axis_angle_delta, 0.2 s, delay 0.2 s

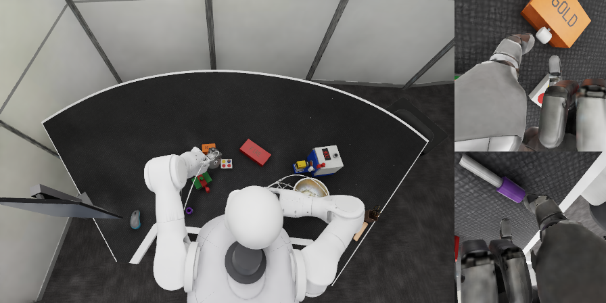R 251 16 59, -4 9 -99, -42 -90 -6, 35, tips -53 -75 197, -50 -118 197, -28 -79 95, -8 -80 88, 11 -86 81. L 531 180 62, 67 26 -70, 26 -96 -11, 30, tips -49 80 190, -49 120 192, -26 85 90, -5 87 85, 13 92 75. Camera 33 53 1293, 40 2 -92, 6 -100 0

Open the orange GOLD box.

right position: 0.0 0.0 0.0; gripper: 3.6; thumb: 0.0 0.0 0.0; index: 0.0 0.1 0.0; middle: 0.0 0.0 0.0
left position: 1.1 0.4 -1.1; rotation: -0.29 0.95 -0.12 0.2; gripper: 3.1; thumb: 0.0 0.0 0.0
